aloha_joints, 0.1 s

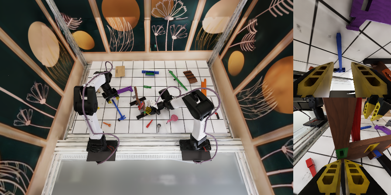R joints 34 109 45 10 -58 -49, 231 9 44, -19 88 -43, 98 21 0, 5. L joints -3 112 82 -69 10 -34, 318 255 61, -17 -17 -97, 52 -85 6, 36. Camera -182 3 951, 51 1 -86, -1 -100 -1
[-0.059, 1.949, 1.423, -1.203, 0.180, -0.591, 0.39, 0.589, 1.902, 0.783, 0.183, -1.013, -0.861, 0.06]

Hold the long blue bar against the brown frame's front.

[-0.073, 1.966, 1.400, -1.231, 0.154, -0.618, 0.39, 0.589, 1.902, 0.783, 0.183, -1.013, -0.861, 0.05]
